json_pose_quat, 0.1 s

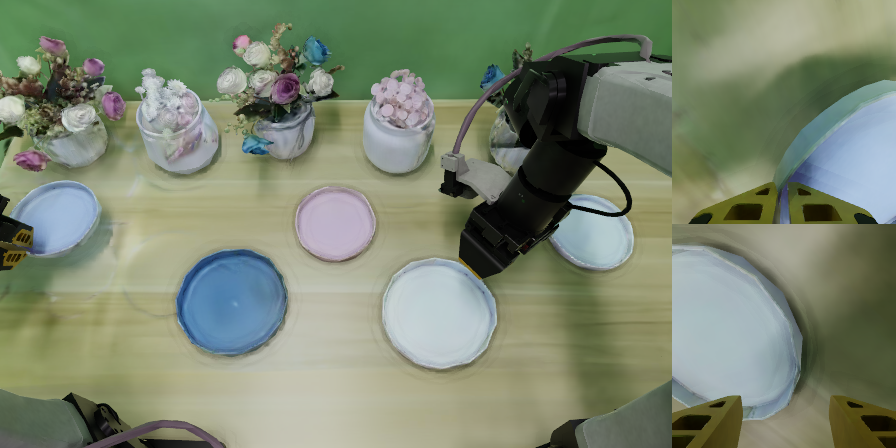R 244 -170 63, -19 19 -96, 62 -74 -27, 40. L 246 410 59, 24 -11 -96, 90 -35 27, 2. Camera 1 2 589, 48 2 -88, 3 -100 -1
{"right": {"position": [0.244, -0.170, 0.063], "rotation": [0.125, -0.930, -0.341, 0.059], "gripper": 0.040}, "left": {"position": [0.246, 0.410, 0.059], "rotation": [0.115, 0.819, 0.558, 0.070], "gripper": 0.002}}

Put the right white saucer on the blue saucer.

{"right": {"position": [0.240, -0.168, 0.064], "rotation": [0.130, -0.928, -0.345, 0.060]}, "left": {"gripper": 0.000}}
